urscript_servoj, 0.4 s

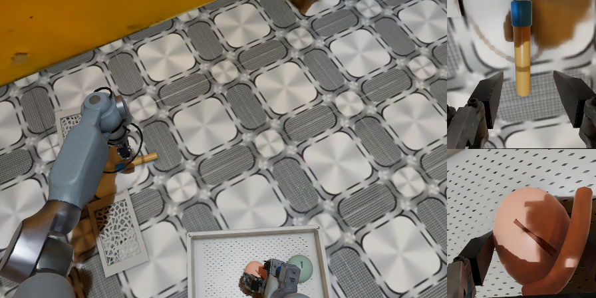R joints -47 49 -62 102 91 10 44, 193 -49 26, 31 27 -91, -5 -95 -29, 71. L joints 34 -59 -8 -60 -131 -27 -76, 518 385 110, 6 3 -100, 90 43 7, 49. Camera 109 38 1167, 39 4 -92, 11 -99 0
servoj([-0.8157, 0.8483, -1.0852, 1.7760, 1.5939, 0.1679, 0.7760]) # right
rq_move(77) # right
servoj([0.5961, -1.0240, -0.1469, -1.0497, -2.2905, -0.4687, -1.3264]) # left
rq_move(133) # left

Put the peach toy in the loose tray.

servoj([-0.8157, 0.8490, -1.0852, 1.7752, 1.5939, 0.1684, 0.7752]) # right
rq_move(0) # right
rq_move(130) # left
